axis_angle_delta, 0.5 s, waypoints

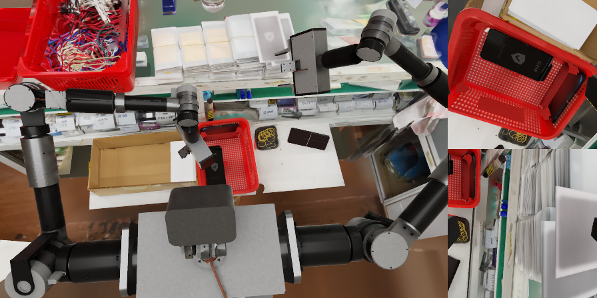R 479 -224 503, 43 43 -79, 86 6 51, 81. L 322 37 291, 7 1 -100, 88 47 7, 82. Camera -33 -34 1250, 36 -2 -93, -7 -100 -1

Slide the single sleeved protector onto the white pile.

right position: 1.6 -0.3 0.6; rotation: -0.69 -0.70 -0.16 3.4; gripper: 8.2
left position: 0.0 -0.2 -0.2; rotation: -0.74 0.11 -0.67 0.4
